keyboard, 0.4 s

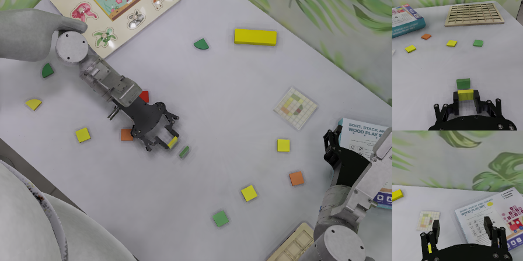R 273 811 160, 38 57 72, 87 3 -49, 71. L -58 974 206, 71 37 -59, -64 0 -77, 24. Camera 1004, 0 98 22, 100 0 0

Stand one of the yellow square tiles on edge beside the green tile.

L> d1 f1 s1 x7
